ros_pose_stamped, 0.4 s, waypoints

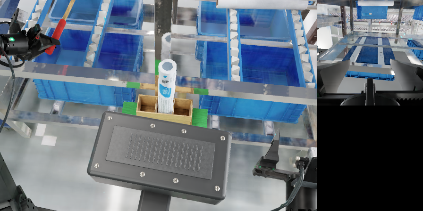R 247 -257 185, 100 -1 -7, 1 100 -4, 86. L 487 381 1, 58 -57 -59, -15 63 -76, 21. Camera 6 -24 767, 41 8 -91, 19 -98 0
right_pose: {position: {x: 0.2469, y: -0.2566, z: 0.1848}, orientation: {x: -0.010, y: 0.731, z: -0.020, w: 0.682}}
right_gripper: {position: 0.0860}
left_pose: {position: {x: 0.4873, y: 0.3807, z: 0.0010}, orientation: {x: -0.196, y: 0.869, z: -0.381, w: 0.248}}
left_gripper: {position: 0.0205}

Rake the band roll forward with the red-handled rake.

right_pose: {position: {x: 0.2469, y: -0.2566, z: 0.1849}, orientation: {x: -0.010, y: 0.731, z: -0.019, w: 0.682}}
left_pose: {position: {x: 0.4779, y: 0.3801, z: 0.0000}, orientation: {x: -0.199, y: 0.868, z: -0.379, w: 0.252}}
left_gripper: {position: 0.0000}
